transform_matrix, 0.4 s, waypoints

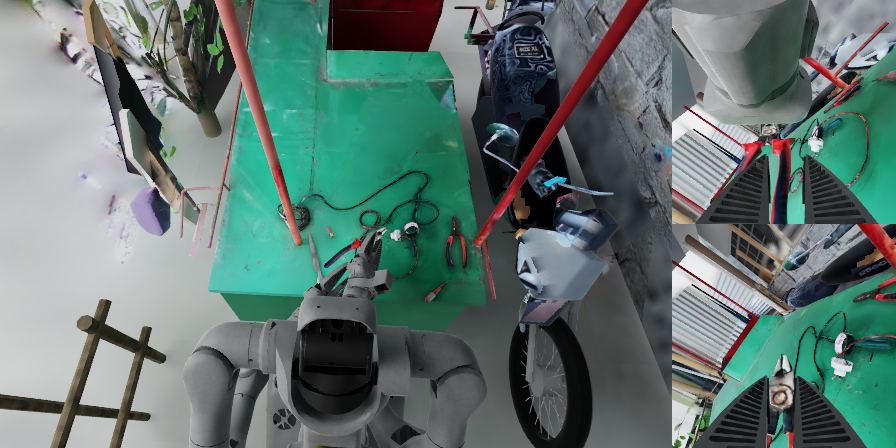R 416 -103 154, 94 -26 -23, -33 -52 -79, 29. L 320 -26 112, 78 -63 1, -36 -47 -81, 39. Camera -158 -4 1291, 48 2 -88, 5 -100 1
right matrix: -0.088 -0.334 0.939 0.416 -0.816 -0.516 -0.260 -0.103 0.571 -0.789 -0.227 0.154; gripper: 0.029
left matrix: -0.510 -0.362 0.780 0.320 -0.625 -0.468 -0.625 -0.026 0.591 -0.806 0.012 0.112; gripper: 0.039

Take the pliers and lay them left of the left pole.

right matrix: -0.088 -0.333 0.939 0.416 -0.816 -0.516 -0.260 -0.103 0.571 -0.789 -0.227 0.154; gripper: 0.000
left matrix: -0.516 -0.366 0.775 0.347 -0.620 -0.464 -0.632 -0.031 0.591 -0.807 0.012 0.103
